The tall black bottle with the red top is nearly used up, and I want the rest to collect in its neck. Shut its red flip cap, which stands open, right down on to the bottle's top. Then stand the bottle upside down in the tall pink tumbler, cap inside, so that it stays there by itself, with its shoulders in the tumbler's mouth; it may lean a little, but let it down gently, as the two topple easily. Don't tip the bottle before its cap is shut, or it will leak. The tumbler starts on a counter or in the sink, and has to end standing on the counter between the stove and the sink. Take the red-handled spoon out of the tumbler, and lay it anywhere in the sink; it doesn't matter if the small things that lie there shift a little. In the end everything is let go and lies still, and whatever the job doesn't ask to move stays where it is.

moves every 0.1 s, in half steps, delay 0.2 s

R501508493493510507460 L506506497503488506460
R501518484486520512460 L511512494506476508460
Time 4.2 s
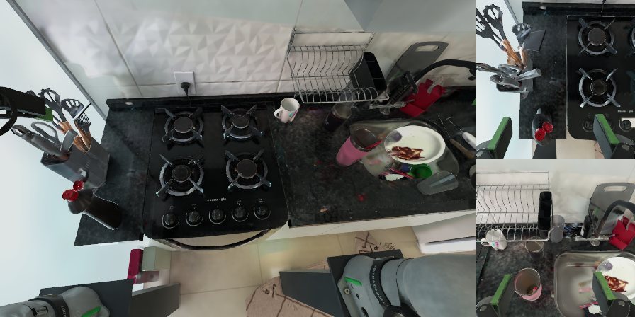C562 R646581337492555583599498511085e616548174 L407581312494588546599499514085e407536162

R504536467472538523460 L522522488513452518460
R509552453460554530462 L527528484520432525460
R513564440450566538471 L529532481525418532460
R516570435447574541480 L526532478528410535460
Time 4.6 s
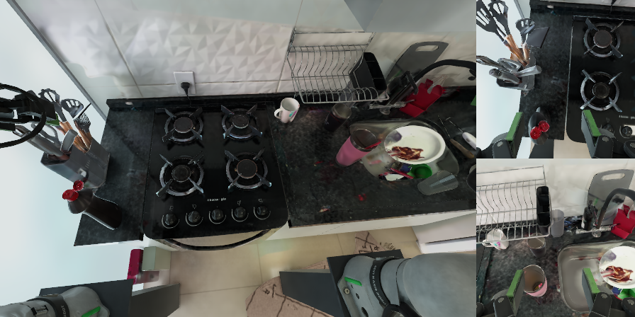C562 R646584335496562578600508498055e609546175 L412584310482587546596504529052e414538161

R516572435444578544489 L525534474529404536460
R516568435446578545500 L528530471528402535467
R516562437444578546500 L531538477529402533477
R514558442444578546500 L531548482527402532487
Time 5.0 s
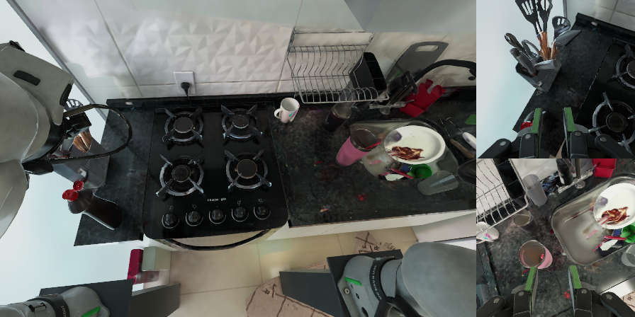C562 R646595324506581558588523458035e593539180 L416591307446574541572514568013e432546162

R513556443444578546500 L521576493527402529500
R513556446443578548500 L514598500527402526500
R510558455444578549500 L506608506524410521500
R508560463446578553500 L503608508522418518500
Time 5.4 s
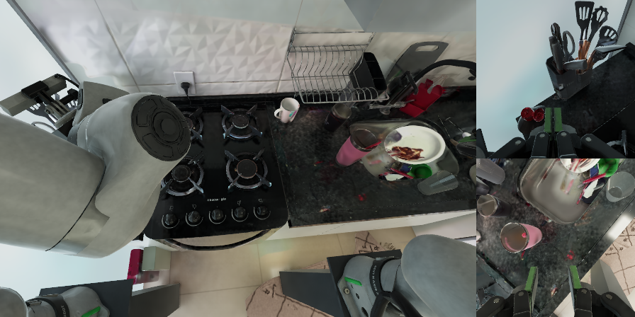C562 R647605314503595532559525423035e586530191 L419602304421559518530511595000e453553173

R500564494453578557500 L504586507519434512500
R495566520460578562500 L509566505516448512500
R486572561469576567500 L511536503511466508500
R482576588479576571500 L516514498509480505500
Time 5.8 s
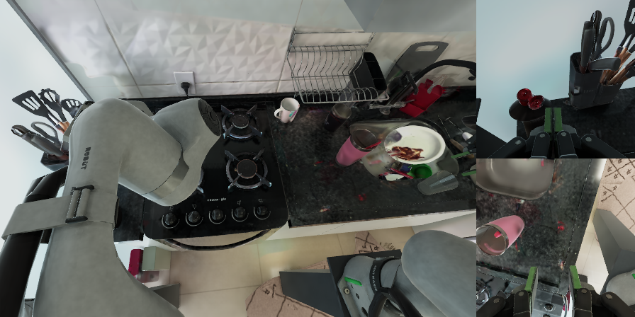C562 R646615310484598513519516403035e590519207 L417618305415552493495504600000e468559190

R477578622489576572500 L517502497507490504500
R475580648496576571500 L515498495506492503500
R479576652501570562500 L513498496504494501500
R483574645501562554500 L511498494504494501500
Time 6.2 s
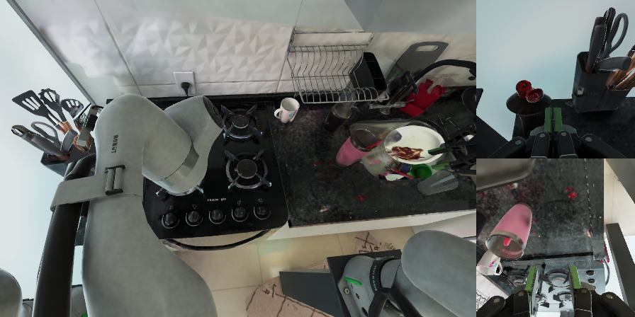C562 R640625323455587520476510403035e603511229 L417620306414550489488502599000e472561196

R491560616502550541500 L508498497
R498546595502538530500 L506498500
R507528562503524517500
R511512541503514508500
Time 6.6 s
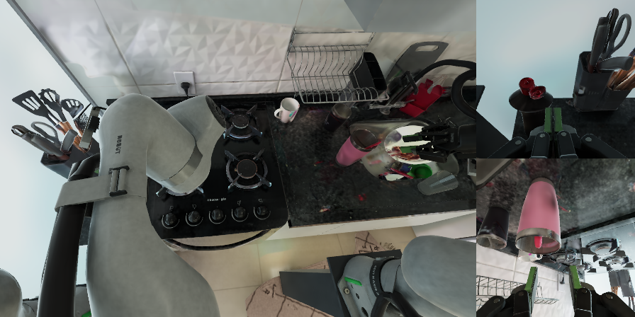C562 R636635341442573535449501414035e613509248 L419620305414550488486500599000e472562195

R512500525503506503500
R509494517
R505492515
R503492514
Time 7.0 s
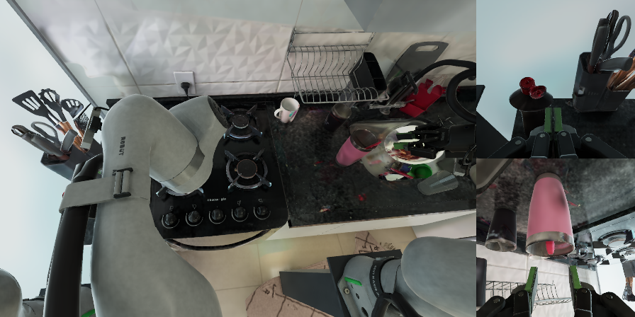C562 R637638344441571538445499417035e616510254 L419620305414550488486500599000e472562195

R502494510
R502498507
hold
hold
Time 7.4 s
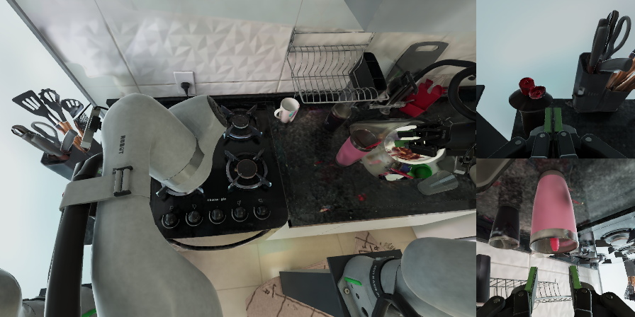C562 R637636345441571539444500417035e616510254 L419620305414550488486500599000e472562196

hold
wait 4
R486514503 L490522496
R473530508500502500500 L480544492
R463548512 L462574485
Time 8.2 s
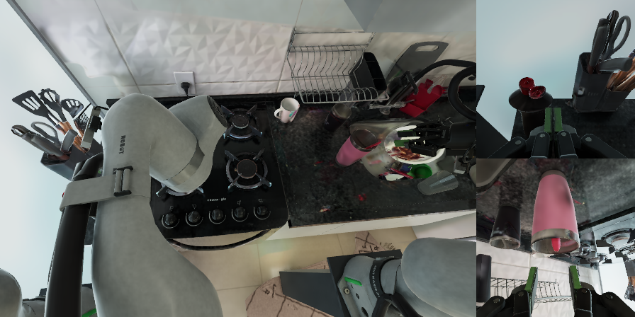C562 R637637346441571540444500417035e616511255 L419620305414550488486500599000e473563196

R459562514 L443594481
R463564512 L429582476
R468560511 L422560472506502503500
R480542506 L435520479506504503500
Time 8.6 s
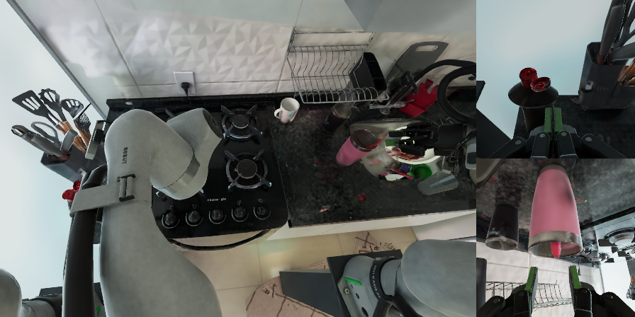C562 R631643349440569541443500418035e616512260 L414632302415550485485503599000e473564196

R490524502 L452492487507504501500
R500510500 L472472495507506501500
L483460503507506501500
L483452503506506500500
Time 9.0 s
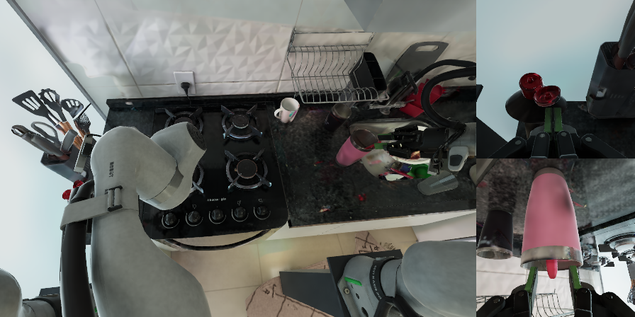C562 R629648349440570540444499417035e617513264 L407635298415550484483503599000e473565195

L480446500503506503500
L473446491501506504500
L471448481499506504500
L464456471499506504500
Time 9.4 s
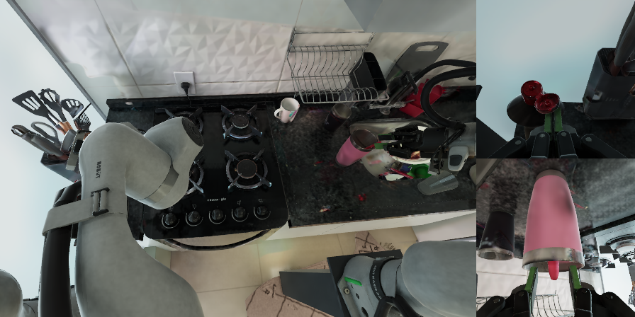C562 R629648350441571540444500417035e617513264 L407631299416552486483500599000e471564192

L461460465499506504500
R499498496 L457468461497506506500
R499498496 L455472460497504506500
R499498496 L460480464499504507500
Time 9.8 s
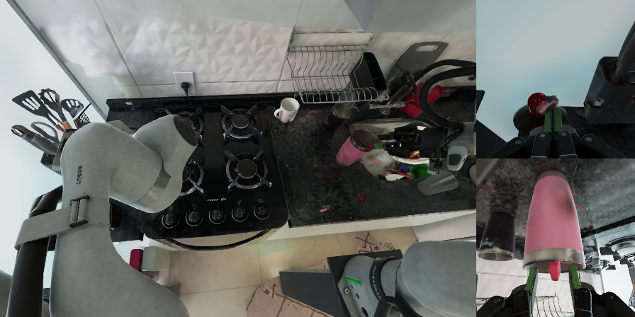C562 R629648350442571540444500417035e617513265 L405627296416552486484500599000e469563188

R499498496 L463486470500504506500
R499498496 L471494478499506504500
R497496497 L477500486499506504500
R497496497 L481500493
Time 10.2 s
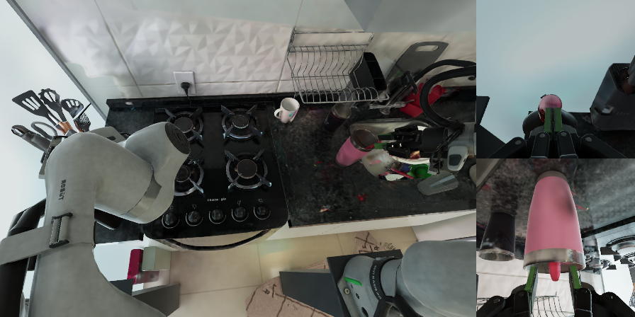C562 R629648350442571540443500418035e617513264 L401627291415551486484500599000e467563185

L483500498
L484498499
L484498499
L486496500
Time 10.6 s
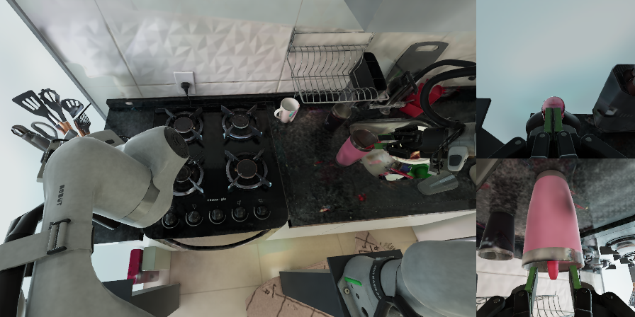C562 R629648350442571540443500418035e617512264 L401627290415551486484501599000e467563183

L489496503
L494496503
L497498503
hold
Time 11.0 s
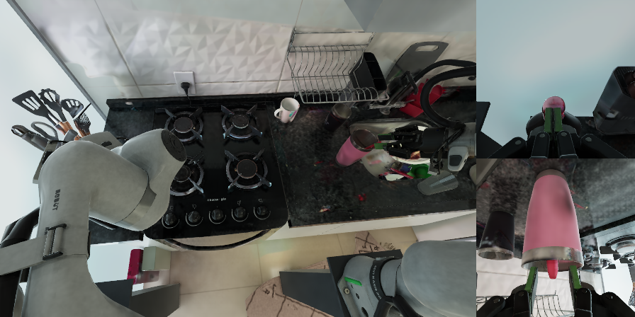C562 R629648350442571540443500418035e617512264 L399627290414550487486501599000e466564182

hold
hold
hold
hold
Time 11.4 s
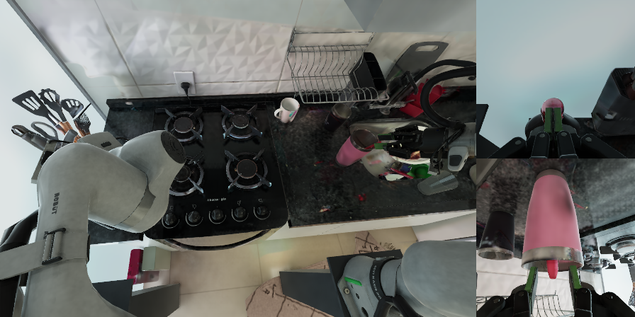C562 R629648350442571540443500418035e617512264 L399627290414549488487500599000e466564181

R500502500500500500464 L509502503
R500502500500500500464 L513500504
R501500501500500500466 L517500505
R501500501500500500476 L523500505
R500500500500500500485 L527500507
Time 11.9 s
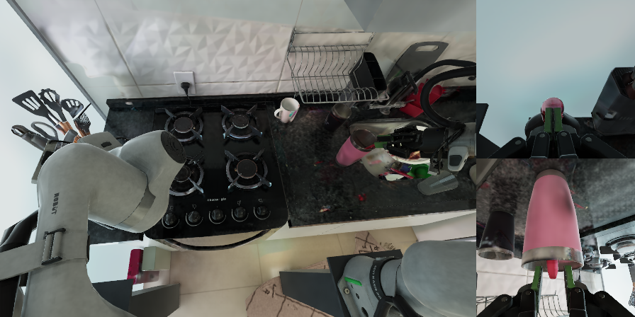C562 R629648350442571540443500418015e617512264 L399627291414550489487500599000e466564181

R500500500500500500488 L528500505
R506478497503500503488 L530500504
R510454493506500506488 L530498501
R521412484510500513490 L535496498499494501500
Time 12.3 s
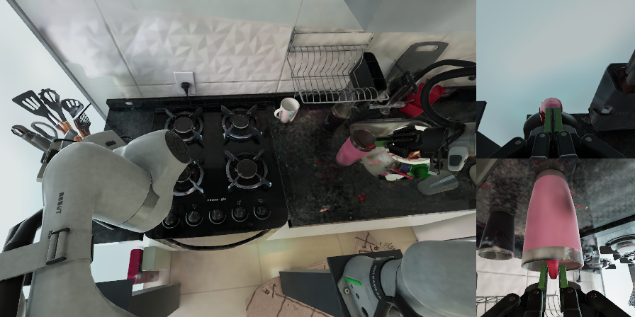C562 R629648350442571540443500418011e616512262 L402627292414550490489500599000e466564181

R526376475515500520490 L541492495499492501500
R537344464522498526490 L545488496499492501500
R546326455526498531490 L548486496500492503500
R547334451526498531490 L537486496501492501500
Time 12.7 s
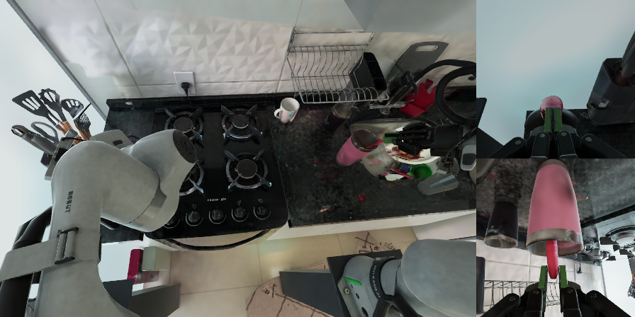C562 R633636348438565545442501418011e616511255 L406627293414551491490501599000e466564181

R547348451523498531490 L525488497501490501500
R535382458517496525490 L515490495503490503500
R525408468513494521490 L511490494503490503500
R512444481507494513490 L510492493503490503500
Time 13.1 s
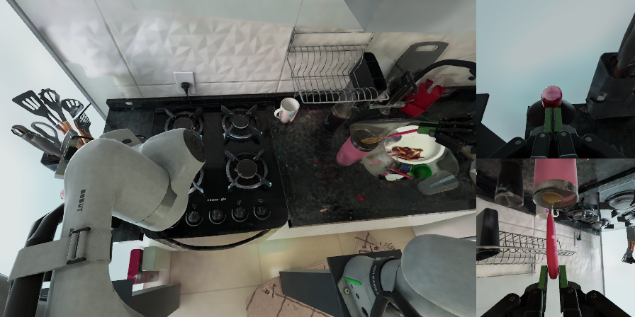C562 R641613341431548553441504420011e615509244 L409626293414551491490501600000e466565182

R505468489503494508490 L510492493503490503500
R500484492500494506490 L510492496501492501500
R498488493499494504490 L507494498
R498490493499494504490 L503494500
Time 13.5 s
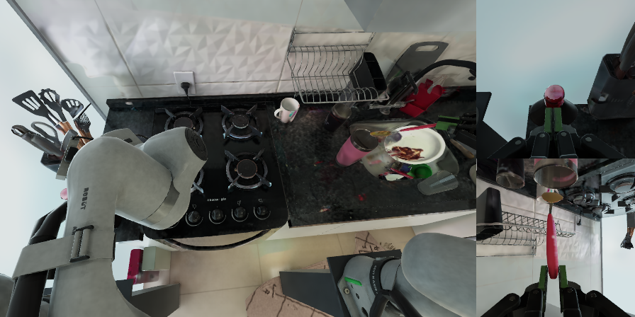C562 R642608340429544555441504420011e615509241 L410626292414550489487500599000e467565182

R501490493499494504490 L500496500
R503492494 L497496500
R504496499 L499496499
hold
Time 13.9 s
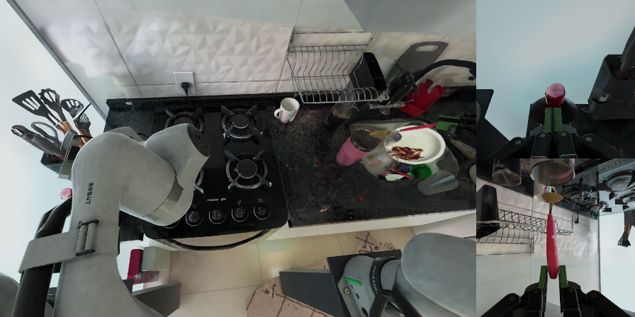C562 R642606339427542554442503419011e615509241 L411625292414550488486500599000e467565183

R501504501
R500506503
R499504501
hold
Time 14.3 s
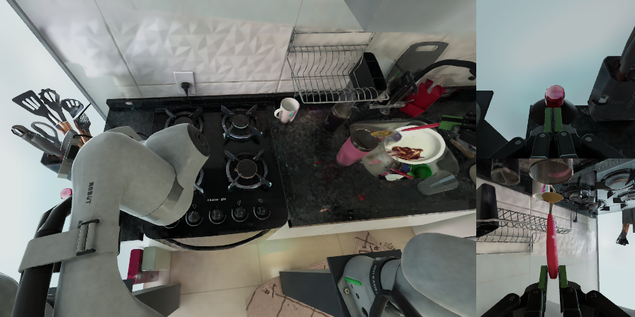C562 R642606339426542553443502418011e615509241 L411625292414550488486500599000e467565183

hold
hold
hold
hold
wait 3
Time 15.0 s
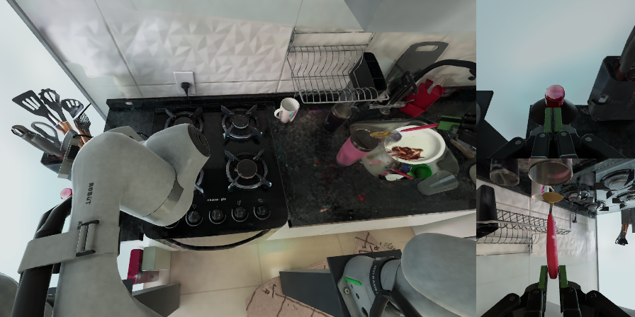C562 R642606339426542552443502418011e615509242 L411625292414550488486500599000e467565183

hold
hold
hold
L496502499
L496502499
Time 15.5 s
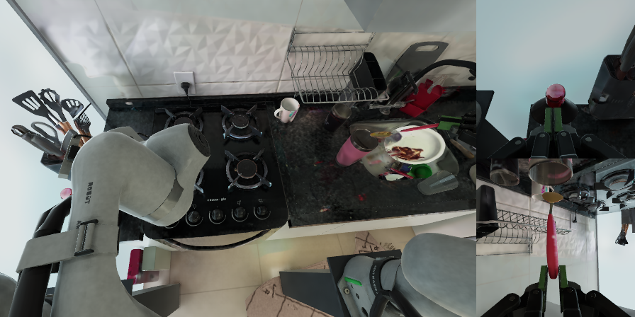C562 R642606339426542552443502418011e615509242 L411625292414550488486500599000e467564183

L497500500
hold
hold
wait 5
R512502487505492491490 L486494500
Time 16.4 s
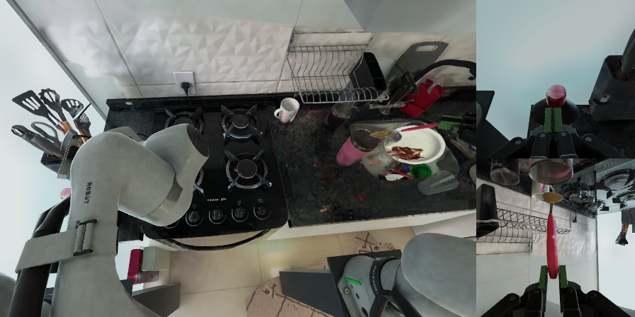C562 R642606339426542553443503418011e615509242 L411625292414550487486501599000e467564183

R525500474512484484490 L470488499
R551498449523468470490 L456486497
R572492431532456461490 L449488498
R589496419536444454490 L449492501
R596502415539438448490 L451496502497506500500
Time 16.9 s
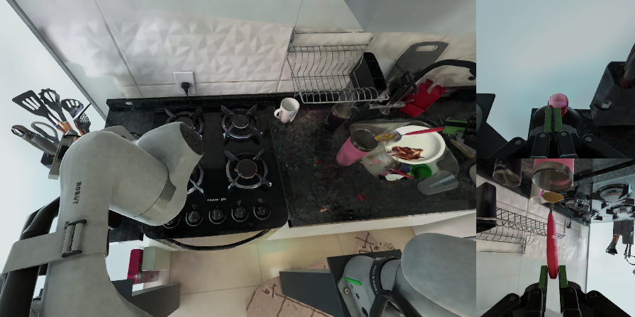C562 R647606333426547548455518413011e616510241 L406623291415550486483499599000e467564183

R589526428537432447490 L462504505497506500500
R579548440536428446490 L473510505497506500500
R560580463530424446490 L485514507497506500500
R545604482526422444490 L493520507497508500500
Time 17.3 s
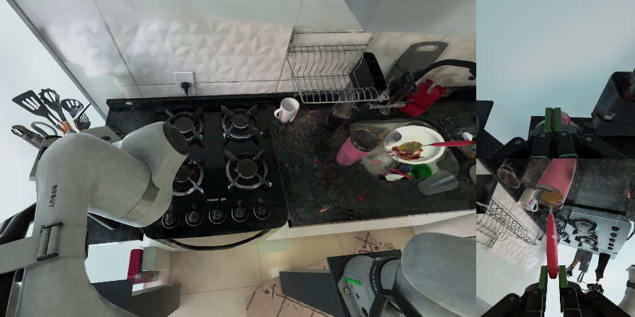C562 R659607321429560537492545411011e618510242 L400623290415550486483499599000e466563182

R530636509523422442490 L496524507497508500500
R516658529519422440490 L499528507499506499500
R505670541519426440490 L500524506497506497500
R499676544520430442490 L502520507
